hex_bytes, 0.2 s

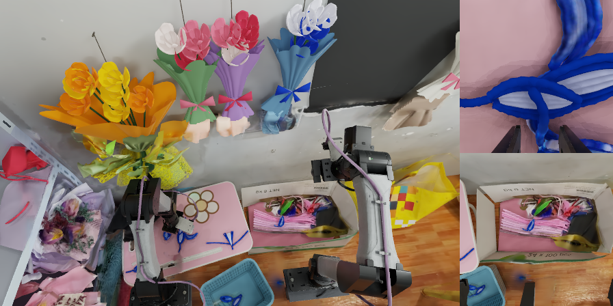R 299 684 396, -4 90 44, 100 0 8, 90. L -289 1137 363, -2 100 0, -26 -1 -97, 25. Camera 1455, -2 82 57, 100 3 0

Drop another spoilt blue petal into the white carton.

800800800800800800000802806820800800800BAA
